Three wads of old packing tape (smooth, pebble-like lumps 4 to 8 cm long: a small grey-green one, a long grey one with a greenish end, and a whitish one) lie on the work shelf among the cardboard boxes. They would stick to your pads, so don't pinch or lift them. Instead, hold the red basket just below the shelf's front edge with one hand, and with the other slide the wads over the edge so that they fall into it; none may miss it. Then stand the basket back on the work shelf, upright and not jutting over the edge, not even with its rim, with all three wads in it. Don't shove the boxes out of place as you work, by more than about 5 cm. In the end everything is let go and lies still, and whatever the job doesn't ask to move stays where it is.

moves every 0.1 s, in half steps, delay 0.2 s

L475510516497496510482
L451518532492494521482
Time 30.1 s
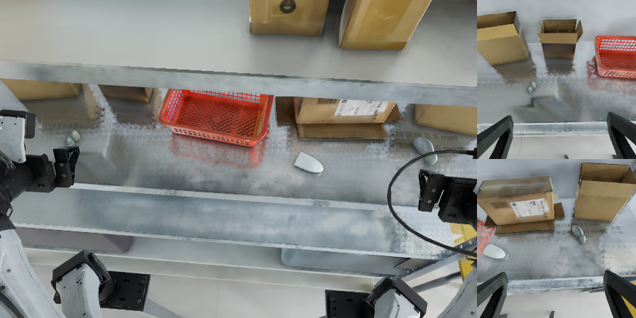C559 R591626318511556582599499487098 L412627334505555584600502493098

L430526548490490529490
L441518541494492525500
L446520545493492533481
L448520553490494541481
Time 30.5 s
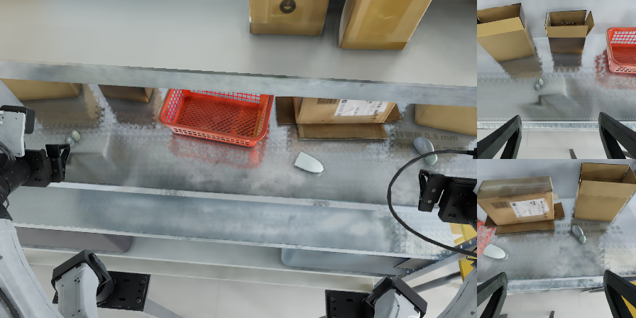C559 R591626318511556582599499487098 L407631338500560580600507495081

L456518548491496537490
L446530553487492539481
L440534553486488545481
L454520544491492539490
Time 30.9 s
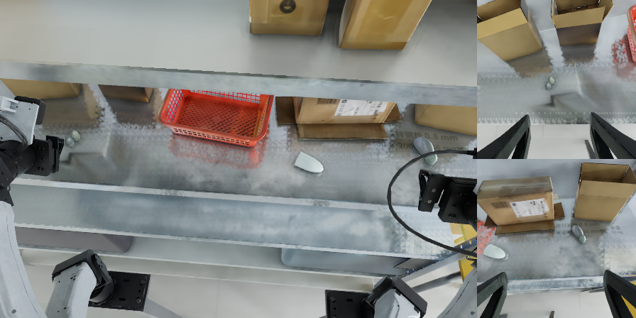C559 R591626318511556582599499487098 L402636345491566575598520494058

L452522544492490543480
L446530547490488547481
L446540553486490551474
L445546559482488552483
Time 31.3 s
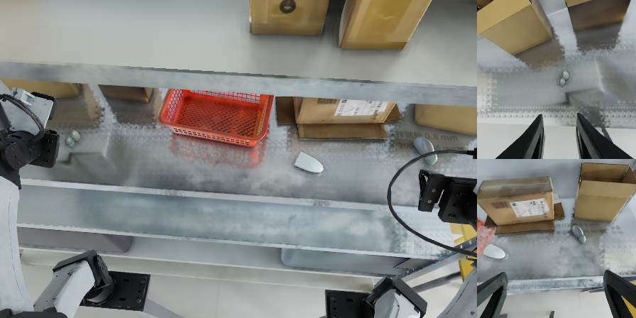C559 R591626318511556582599499487098 L396644352478571567593536493030

L443542561480486552482
L447536565482486550491
L449534565482486550500
L451532564480486548500
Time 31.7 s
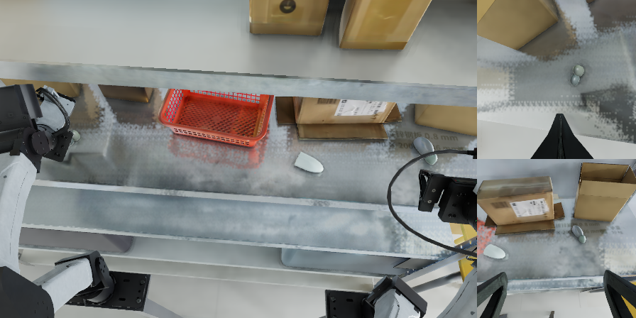C559 R591626318511556582599499487098 L391655360462573556584553487000

L455526562482486546500
L459512560488488541500
L465494555495490539500
L471478541502492528500
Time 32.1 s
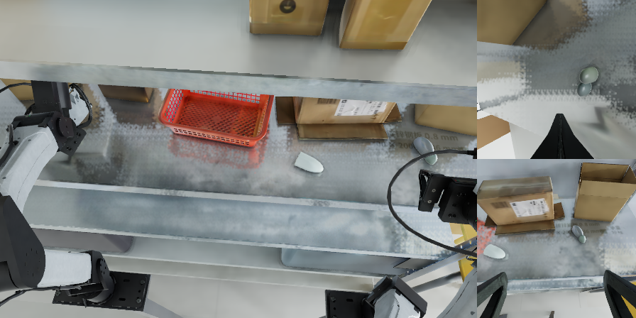C559 R591626318511556582599499487098 L387667368446573542572566479000

L477480536502492524500
L481484534502494520500
L485490533500494518500
L488494529499496516500
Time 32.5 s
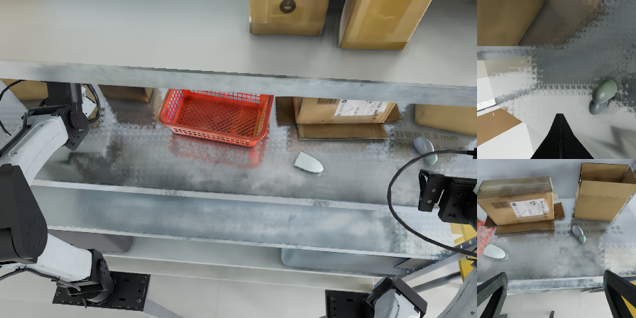C559 R591626318511556582599499487098 L383669373436568537564573477000

L488490527499496514500
L488488527501496514500
L488490527501496514500
L490492525501496514500
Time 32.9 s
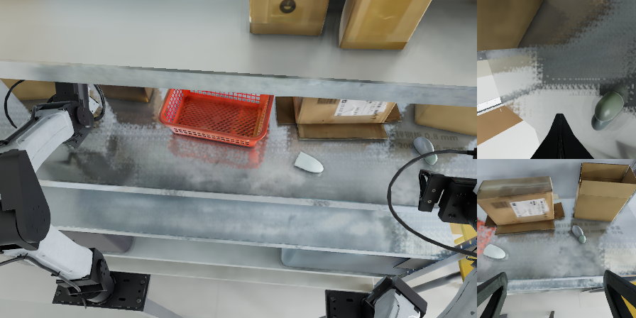C559 R591626318511556582599499487098 L382672376433566534561575475000

L492490521501496512500
L492484519503498510500
L493480517505498508500
L493480515505498506500
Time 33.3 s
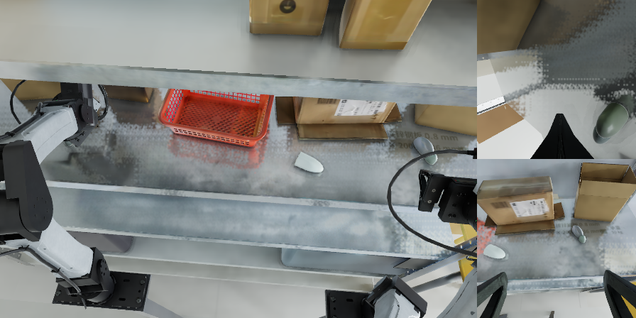C559 R591626318511556582599499487098 L382673378430564532558577473000

L493482515505498506500
L495484512505498506500
L495488508505498506500
L498494504
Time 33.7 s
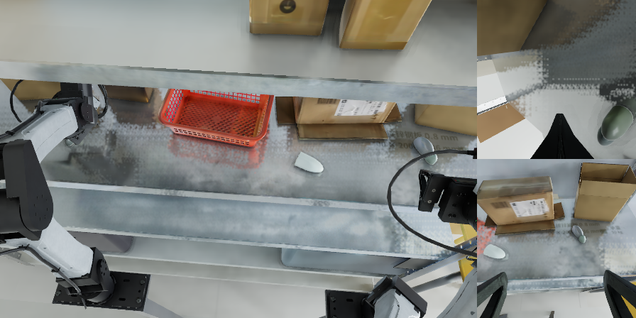C559 R591626318511556582599499487098 L381672379429563533557578474000

L500496504
hold
hold
hold
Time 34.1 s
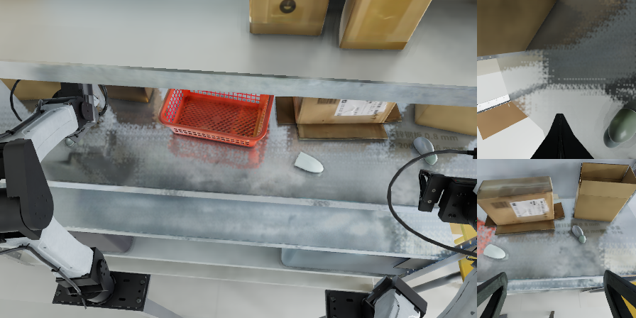C559 R591626318511556582599499487098 L381671379428561533556579476000

hold
L475506514502498500500
L450512526504498500500
L448534525504496500500
L453550512
L492548495500498496500
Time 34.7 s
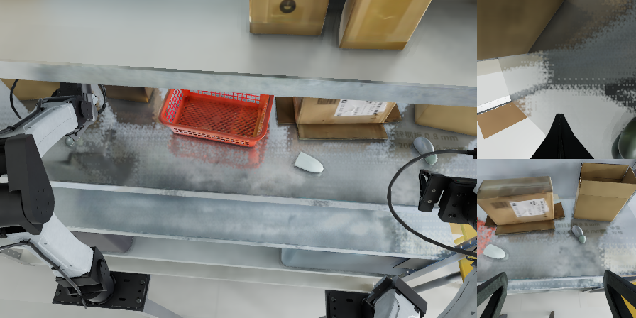C559 R591626318511556582599499487098 L378672382427560533555580477000

L518548478497498494500
L540538470497500492500
L549530468497500492500
L558518469503502492500
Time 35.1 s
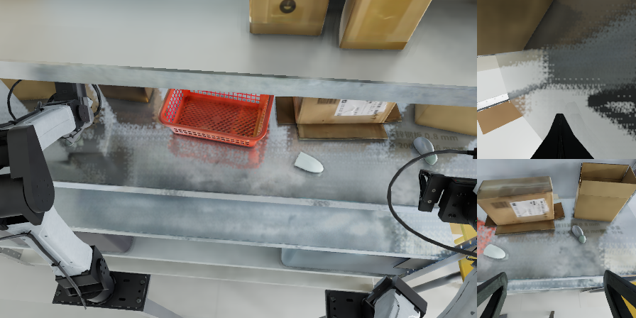C559 R591626318511556582599499487098 L375677382426559531555580479000

L555508465507502491500
L559502459511502491500
L563500458511504489500
L571504458513506487500
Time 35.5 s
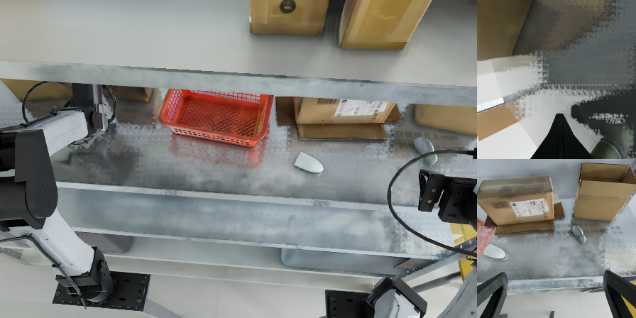C559 R591626318511556582599499487098 L384680381429561535557579478000

L574504455513508485500
L578506455513510485500
L583508457513510483500
L583512457513510483500
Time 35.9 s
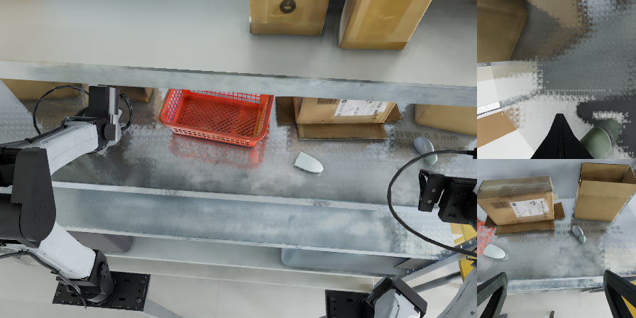C559 R591626318511556582599499487098 L396679377434561544559579480000

L581512457513510483500
L578512453511510483500
L576510453511510485500
L574510453509508485500
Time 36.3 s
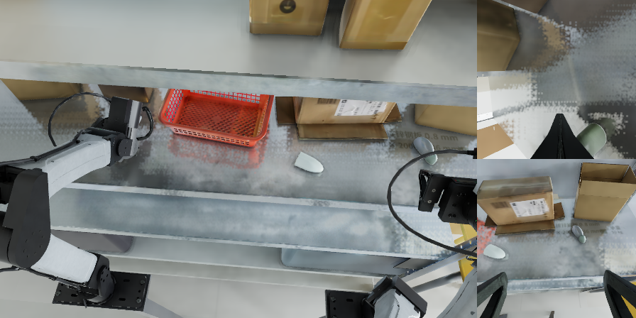C559 R591626318511556582599499487098 L411678374442560555562576482000

L572510456509508487500
L568510456509506487500
L566510454509506489500
L564508456509506489500
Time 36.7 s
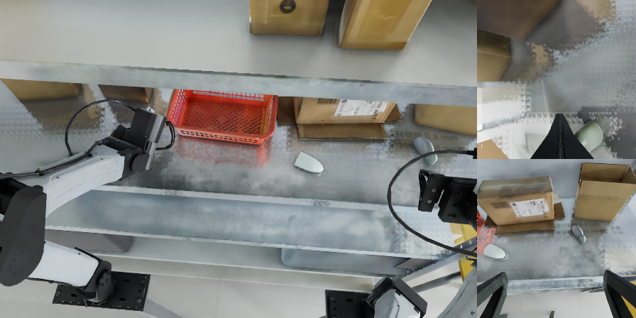C559 R591626318511556582599499487098 L427677370452560564566573481000

L564508456507506491500
L561510459505504492500
L557510463505504494500
L550510472502504496500
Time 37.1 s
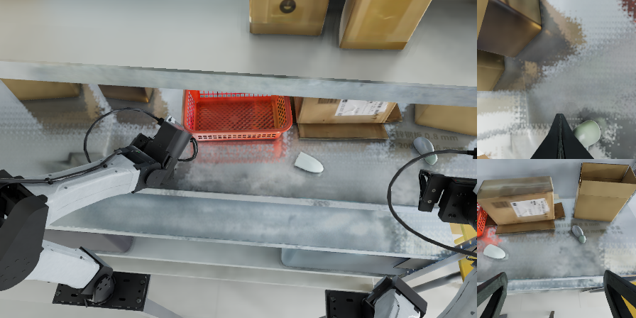C559 R591626318511556582599499487098 L441677366461558572569570481000

L542510478500504498500
L525510486498504498500
L511510489496506500500
L479510494494504503500
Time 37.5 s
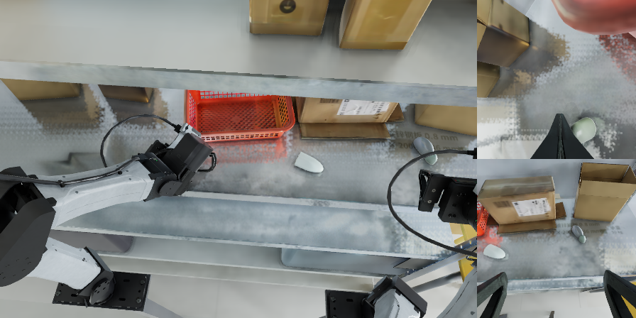C559 R591626318511556582599499487098 L452676363467556576570569480000

L458512498492504505500
L449502490488504503500
L446492485486502503500
L470476482481504488514
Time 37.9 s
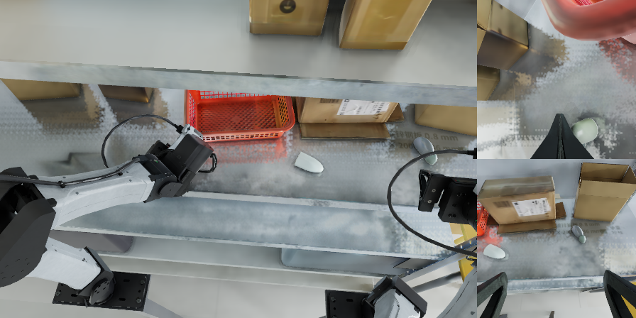C559 R591626318511556582599499487098 L450676363467556576569570479000

L486470481478504476508
L499462494477504462513
L510456505478504452507
L511460511477504446516
